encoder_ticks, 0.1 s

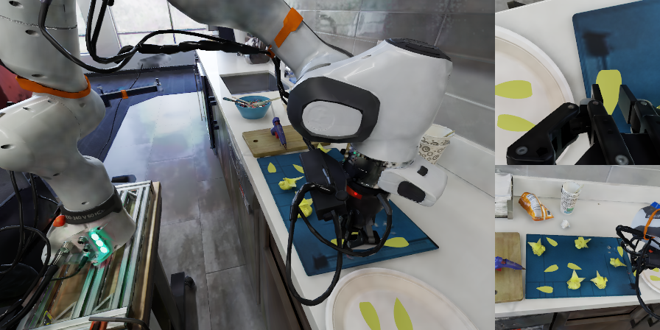R joints -17 19 -11 -114 7 131 -20, 531 -271 62, -2 5 -100, 23 97 4, 24. Camera 289 -535 451, 17 82 -55, 97 -22 -4
1851,2263,1923,754,2132,3536,1823,24

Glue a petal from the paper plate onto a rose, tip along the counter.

1906,2217,1912,700,2099,3572,1999,0
